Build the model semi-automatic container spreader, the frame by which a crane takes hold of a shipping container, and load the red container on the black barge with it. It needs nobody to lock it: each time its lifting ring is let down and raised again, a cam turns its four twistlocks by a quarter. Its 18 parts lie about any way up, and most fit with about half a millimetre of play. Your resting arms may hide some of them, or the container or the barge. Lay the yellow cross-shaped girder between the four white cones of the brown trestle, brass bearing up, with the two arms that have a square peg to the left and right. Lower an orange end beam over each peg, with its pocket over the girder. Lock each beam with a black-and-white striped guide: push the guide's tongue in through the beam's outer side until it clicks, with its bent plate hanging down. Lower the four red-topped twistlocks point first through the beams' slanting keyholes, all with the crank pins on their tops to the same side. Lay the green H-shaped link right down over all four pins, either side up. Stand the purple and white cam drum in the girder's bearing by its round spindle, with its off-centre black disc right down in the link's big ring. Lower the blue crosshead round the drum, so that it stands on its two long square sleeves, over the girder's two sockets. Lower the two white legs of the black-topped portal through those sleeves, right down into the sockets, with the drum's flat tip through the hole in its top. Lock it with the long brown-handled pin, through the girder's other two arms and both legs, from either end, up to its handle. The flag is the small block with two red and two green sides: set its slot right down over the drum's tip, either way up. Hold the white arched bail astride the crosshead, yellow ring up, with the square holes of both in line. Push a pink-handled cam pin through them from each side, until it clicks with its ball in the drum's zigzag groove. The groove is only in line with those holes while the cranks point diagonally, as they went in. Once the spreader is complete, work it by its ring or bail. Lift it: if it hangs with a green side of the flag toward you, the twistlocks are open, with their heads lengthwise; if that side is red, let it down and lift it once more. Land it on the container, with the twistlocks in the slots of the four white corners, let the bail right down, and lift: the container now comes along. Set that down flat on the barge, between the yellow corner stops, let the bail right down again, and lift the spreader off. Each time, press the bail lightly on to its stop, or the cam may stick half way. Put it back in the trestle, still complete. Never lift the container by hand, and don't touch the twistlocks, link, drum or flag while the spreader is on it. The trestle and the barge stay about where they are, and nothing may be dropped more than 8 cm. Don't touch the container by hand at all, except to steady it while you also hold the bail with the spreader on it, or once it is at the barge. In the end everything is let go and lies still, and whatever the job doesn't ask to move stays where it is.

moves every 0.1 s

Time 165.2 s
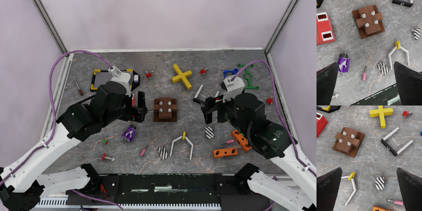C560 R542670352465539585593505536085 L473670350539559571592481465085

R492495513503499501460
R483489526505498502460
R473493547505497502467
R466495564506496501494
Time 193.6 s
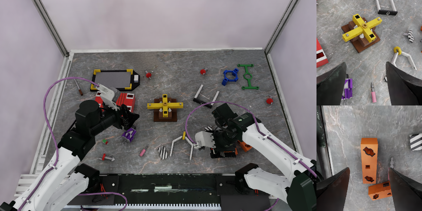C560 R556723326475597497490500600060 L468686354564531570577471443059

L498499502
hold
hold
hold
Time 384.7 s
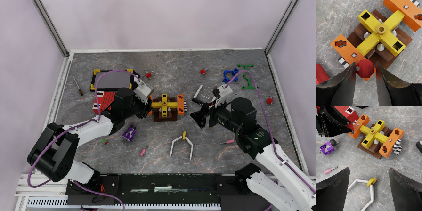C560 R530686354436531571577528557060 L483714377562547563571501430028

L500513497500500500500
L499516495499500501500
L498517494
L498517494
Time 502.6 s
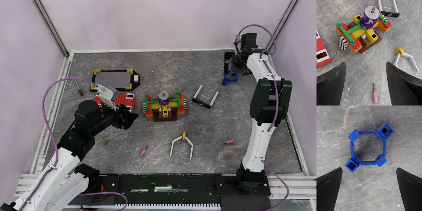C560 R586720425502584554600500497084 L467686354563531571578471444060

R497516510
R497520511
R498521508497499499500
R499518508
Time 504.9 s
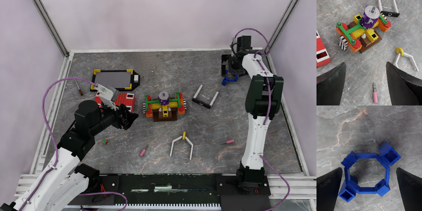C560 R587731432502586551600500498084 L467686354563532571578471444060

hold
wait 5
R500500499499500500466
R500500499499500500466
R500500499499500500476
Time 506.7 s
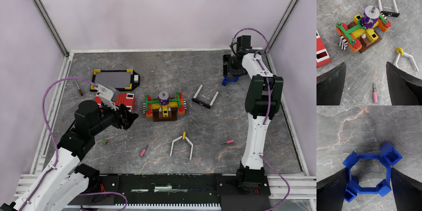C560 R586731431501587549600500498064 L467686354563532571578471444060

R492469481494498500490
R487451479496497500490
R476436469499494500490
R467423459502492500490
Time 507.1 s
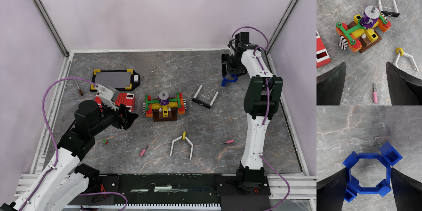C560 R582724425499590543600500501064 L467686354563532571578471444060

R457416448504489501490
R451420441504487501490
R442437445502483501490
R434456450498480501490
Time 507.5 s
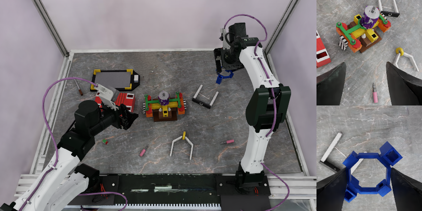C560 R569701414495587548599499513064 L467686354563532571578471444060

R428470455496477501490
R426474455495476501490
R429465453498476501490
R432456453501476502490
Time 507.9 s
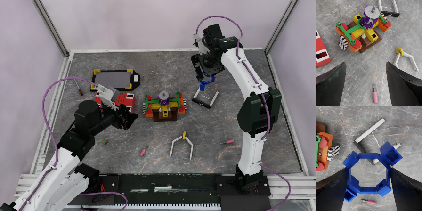C560 R541695401483590539591499541064 L467686354563532571578471444060

R436453448502476503490
R439452444503476504490
R431460459507476506490
R422467475511477509490
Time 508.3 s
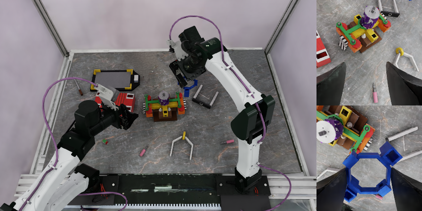C560 R519685387472589536578499563064 L467686354563532571578471444060

R418491495512480510490
R418514510510483510490
R442531517508490508490
R465534517507495507490
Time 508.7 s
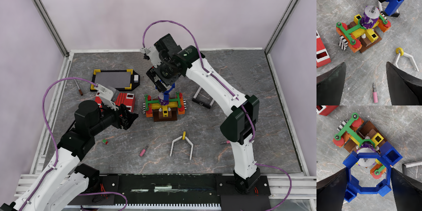C560 R498687385461585536566498575064 L467686354563532571578471444060

R491527506505499505490
R504517497503500504490
R504497498505500506490
R502481502507500507490
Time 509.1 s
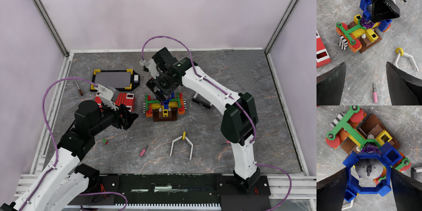C560 R498702384463587532565499576064 L467686354563532571578471444060

R498474505508500508490
R498478505506500507490
R499482503505500506490
R500484503504500506490
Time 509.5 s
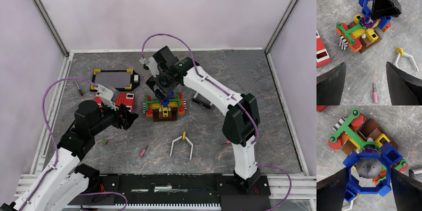C560 R497700384461585535564499576064 L467686354563532571578471444060

R500485502504500505490
R501489501503500504490
R501496502
R501503502
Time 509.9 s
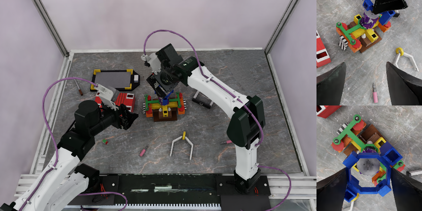C560 R497695385457581538564499576064 L467686354563532571578471444060

R501506501
R500506500
R500506500
R500506500
R500506499
R500506500
R500505500
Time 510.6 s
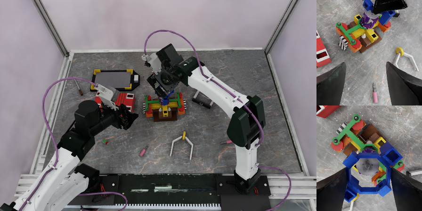C560 R497695385457582538565499576064 L467686354563532571578471444060

R499504500
R499504500
R498503500
R496502500500499500490
R497504500499499500490
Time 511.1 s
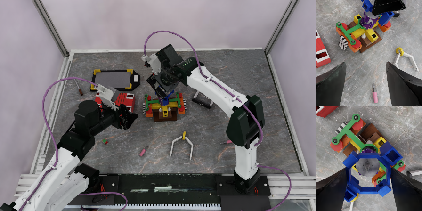C560 R497696385457582538565499576064 L467686354563532571578471444060

R497506499499499499490
R497508499
R498510499498500498490
R498510500
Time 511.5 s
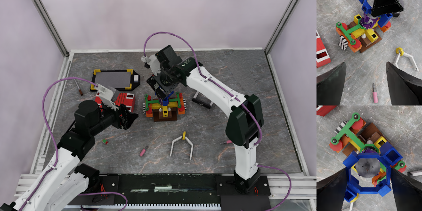C560 R497698385458583537564499577064 L467686354563532571578471444060

R498510500
R498509500498500498490
R498507500
R499505500
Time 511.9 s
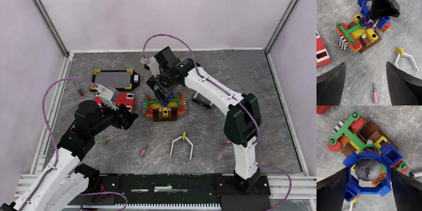C560 R497701385459584535564500577064 L467686354563532571578471444060

R499502499
R499498499
R499498499
R499497499
R499498499
R499497499
R500497500
R500498500
R500498500
R500498500
R500498500
R500498500
R499500500
R499502500
R499505500499500499490
R499508500
R499510500498500498490
R499513500498500498490
R499515500497500498490
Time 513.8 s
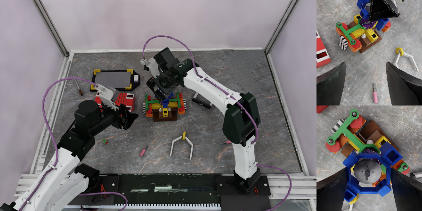C560 R497703385460585534564500577064 L467686354563532571578471444060

R499512500498500498490
R499509499
R499507499
R499506499
R499506499
R499506499
R499505499
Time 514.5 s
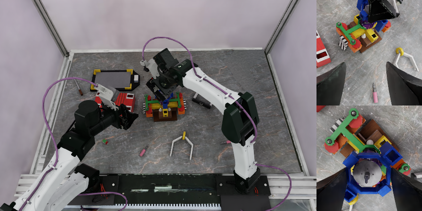C560 R497705385461586533564500577064 L467686354563532571578471444060

R499505499
R499504499
hold
hold
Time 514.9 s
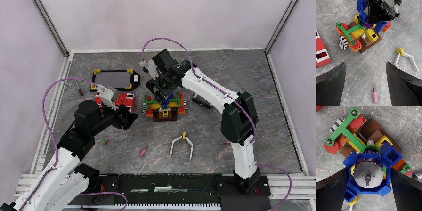C560 R496705385461586532564500577064 L467686354563532571578471444060

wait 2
R500500504501501501490
R499499507502502502490
R499503507502501502490
R499507506
R500510505
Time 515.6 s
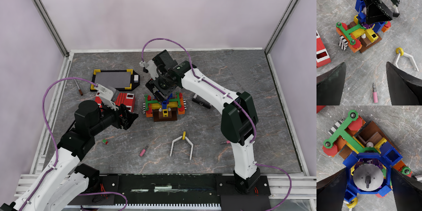C560 R496707386461586534564499577064 L467686354563532571578471444060

R500510505
R500510504
R500511504
R500510504
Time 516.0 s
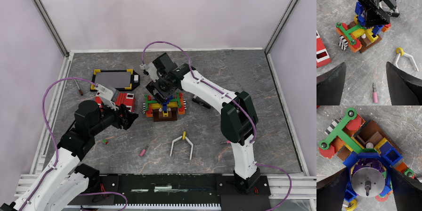C560 R496710386461586533564499576064 L467686354563532571578471444060

R500508504
R500505504
R501504502500501501490
R502504501499501500490
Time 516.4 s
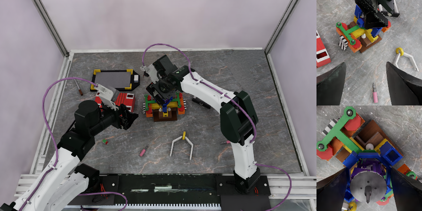C560 R496713386461586534564499576064 L467686354563532571578471444060

R503505500
R504504500
R503504500
R502501501
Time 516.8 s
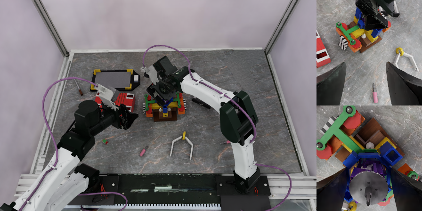C560 R497714385462586533564499576064 L467686354563532571578471444060

R502499502
R502500501
R502499502
hold
R501498501
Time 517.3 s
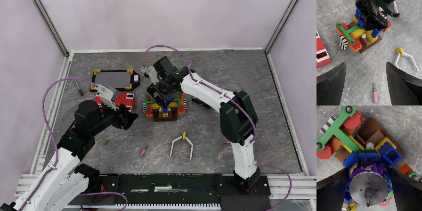C560 R497714385462586533565499576064 L467686354563532571578471444060

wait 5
R501499501
R502500503500500499490
R502500502
R502500502
R502500501
hold
hold
hold
hold
R500502502501500500490
R499503503
R500505501
R501507500500500500490
R501507500
R501507500
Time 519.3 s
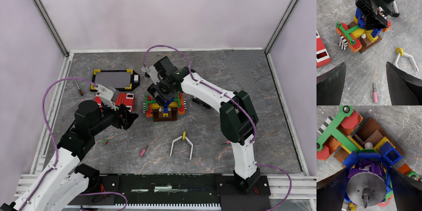C560 R497715385462586533565500576064 L467686354563532571578471444060

R500505500
R500505500
R500505500
R500505500
R500504500
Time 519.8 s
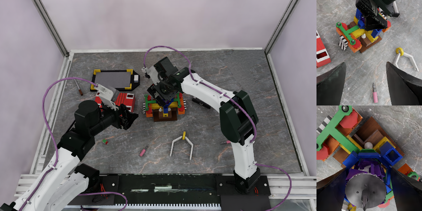C560 R498716385462587533565500576064 L467686354563532571578471444060

R499502500
hold
hold
hold
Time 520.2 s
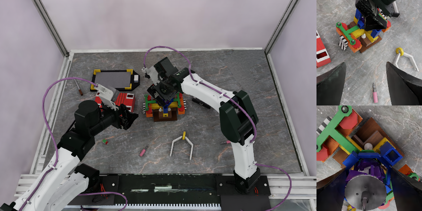C560 R497716386462586533565500576064 L467686354563532571578471444060

hold
R500500499499500500521
R500500499499500500521
R500500500500500500518
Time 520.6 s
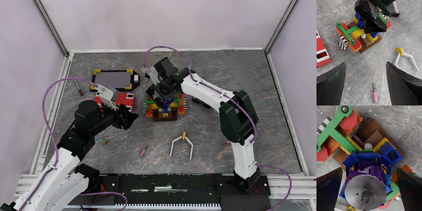C560 R497716386462586533565500576083 L467686354563532571578471444060

hold
R502494499
R503489497501500501500
R508479492502500502500
R513469487503500503500
